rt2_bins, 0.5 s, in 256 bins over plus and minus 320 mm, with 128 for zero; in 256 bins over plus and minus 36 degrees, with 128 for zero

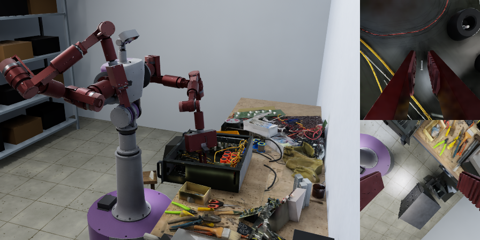R 262 -470 413, 26 -1 -97, 64 -75 18, 92. L 514 -148 26, 16 -14 -98, -68 -73 0, 14. Camera 946 -1676 835, -32 88 -34, 94 34 0

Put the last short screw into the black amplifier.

0 128 128 128 128 128 128 2 128 135 138 129 130 125 238
